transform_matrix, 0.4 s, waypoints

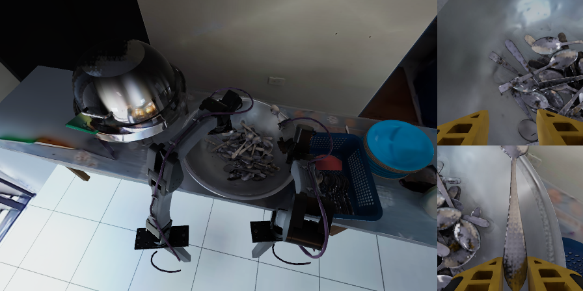R 346 -307 174, 82 -7 -57, 14 -94 32, 14. L 384 -9 213, 45 8 -89, 14 -99 -2, 33. Camera -185 -3 961, 54 -1 -84, -5 -100 -2
right matrix: 0.560 0.143 0.816 0.346 0.343 -0.937 -0.071 -0.307 0.755 0.320 -0.573 0.174; gripper: 0.014
left matrix: 0.880 0.145 0.453 0.384 0.122 -0.989 0.080 -0.009 0.460 -0.015 -0.888 0.213; gripper: 0.033

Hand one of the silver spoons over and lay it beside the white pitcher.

right matrix: 0.623 0.177 0.762 0.309 0.322 -0.946 -0.043 -0.343 0.713 0.272 -0.646 0.186; gripper: 0.000
left matrix: 0.871 0.051 0.489 0.380 0.060 -0.998 -0.003 -0.023 0.488 0.032 -0.872 0.212; gripper: 0.034
